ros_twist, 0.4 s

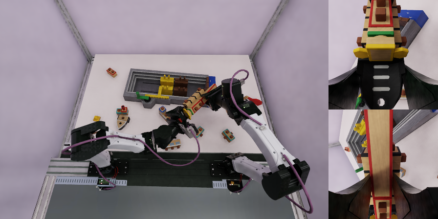R 293 -170 213, 73 24 -64, -47 -50 -72, 31. L 223 -57 182, 78 -62 -6, -46 -50 -73, 63. Camera -168 6 935, 48 2 -88, 2 -100 -2

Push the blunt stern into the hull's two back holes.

right_twist: {linear: {x: -0.009, y: 0.020, z: 0.001}, angular: {x: 0.00, y: -0.01, z: 0.07}}
right_gripper: {position: 0.000}
left_twist: {linear: {x: 0.000, y: 0.000, z: 0.000}, angular: {x: 0.00, y: 0.00, z: 0.00}}
left_gripper: {position: 0.022}
